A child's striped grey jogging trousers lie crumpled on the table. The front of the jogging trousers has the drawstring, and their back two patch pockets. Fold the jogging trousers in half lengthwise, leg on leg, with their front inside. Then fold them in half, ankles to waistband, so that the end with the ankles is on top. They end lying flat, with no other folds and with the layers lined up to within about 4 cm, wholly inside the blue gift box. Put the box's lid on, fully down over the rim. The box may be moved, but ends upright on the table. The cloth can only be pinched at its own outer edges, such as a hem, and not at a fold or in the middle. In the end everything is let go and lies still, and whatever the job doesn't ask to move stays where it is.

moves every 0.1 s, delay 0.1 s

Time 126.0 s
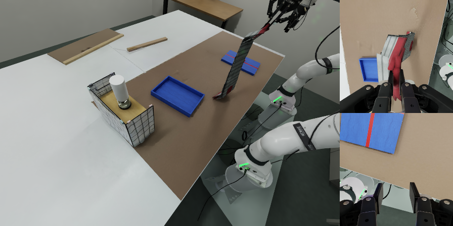C554 R753598547499600500536500593040e801549439 L624553425485598515577521440012e657543315

L466449481500499504490
L464459476
L463467473499499501490
L467476475
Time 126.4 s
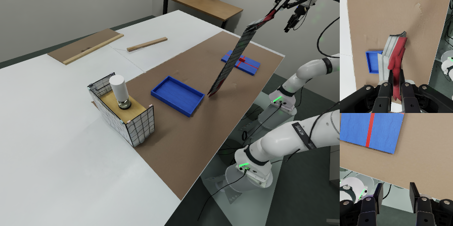C554 R753598547499600500536500593040e801549439 L616540417483597515578523442012e655543318

L468482473498499500490
L468487471497498500490
L467489468497498499490
L466491465497498499490
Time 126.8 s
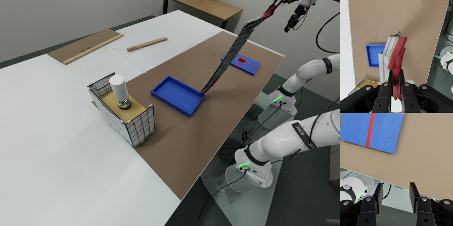C554 R753598547499600500536500593040e801549439 L608537410484598514579521443012e653543318

L466492463497499498490
L469492464497499498490
L477493472
L481494476499500499490
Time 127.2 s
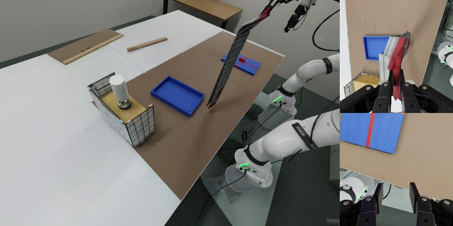C554 R753598547499600500536500593040e801549439 L598535399486598510581518445012e652543317

L485494480499500499490
L486495481
L488495483499500499490
L490495485
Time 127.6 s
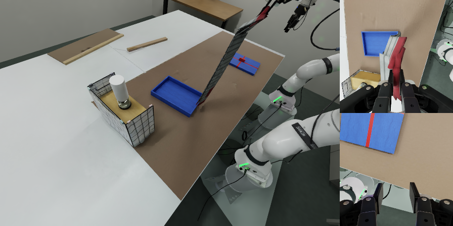C554 R753598547499600500536500593040e801549439 L593535392487599509582516446012e651543317

L491495487
L492496489499500499490
L493496490
L493496491
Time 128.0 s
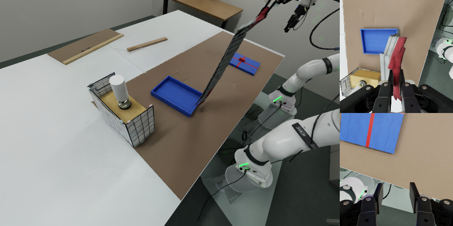C554 R753598547499600500536500593040e801549439 L591534389488599508583515446012e650543316

L492496491
L494496494
L496496496
L497496497
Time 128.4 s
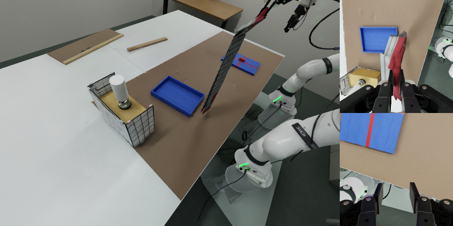C554 R753598547499600500536500593040e801549439 L589534387488599508583515446012e650543316

L498496498
L498496498
L498497499
L498498501
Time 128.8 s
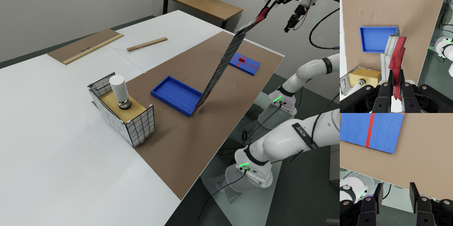C554 R753598547499600500536500593040e801549439 L589534387488599508583515446012e650543316

hold
hold
hold
hold
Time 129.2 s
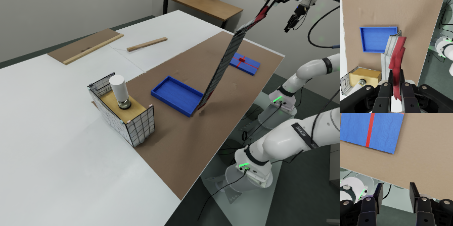C554 R753598547499600500536500593040e801549439 L588533387488599508583514446012e649543317

hold
hold
hold
hold
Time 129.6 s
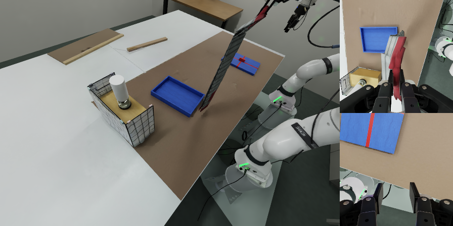C554 R753598547499600500536500593040e801549439 L589533387488599508583514446012e649543318

hold
hold
hold
hold
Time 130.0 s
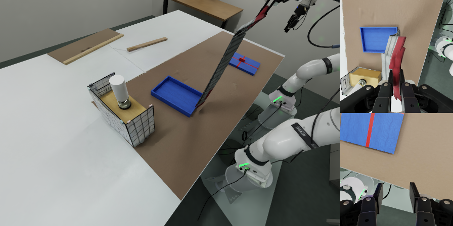C554 R753598547499600500536500593040e801549439 L589533387488599508583514446012e649543318

hold
hold
hold
hold
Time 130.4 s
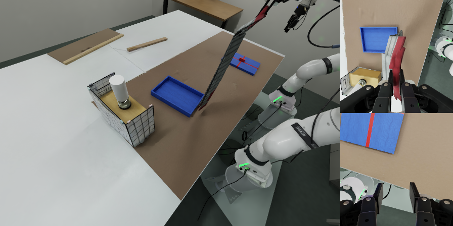C554 R753598547499600500536500593040e801549439 L589533387488599508583514446012e649543318

hold
hold
hold
hold
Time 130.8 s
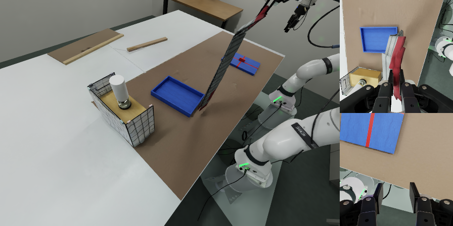C554 R753598547499600500536500593040e801549439 L589533387488599508583514446012e649543318

hold
hold
hold
hold
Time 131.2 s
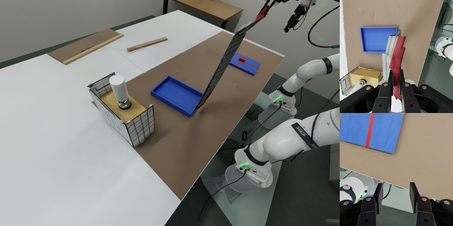C554 R753598547499600500536500593040e801549439 L589533387488599508583515446012e649543318

hold
hold
hold
hold
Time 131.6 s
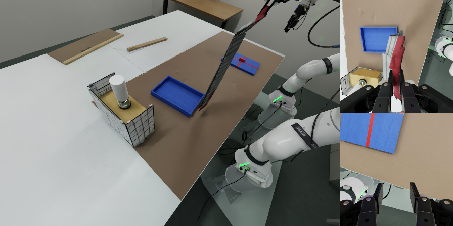C554 R753598547499600500536500593040e801549439 L589533387488599508583514446012e649543317

hold
hold
hold
hold
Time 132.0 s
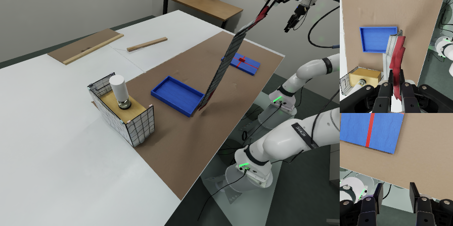C554 R753598547499600500536500593040e801549439 L589533387488599508583514446012e649543317

hold
hold
hold
hold
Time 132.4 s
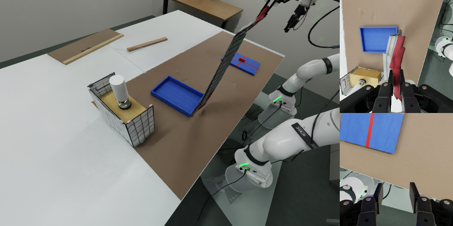C554 R753598547499600500536500593040e801549439 L589533387488599508583514446012e649543318

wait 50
L499506501498500497490
L498513502497500495490
L492525507495500492490
L486534510493500489490
L487531509494500489490
L481526514497500492490
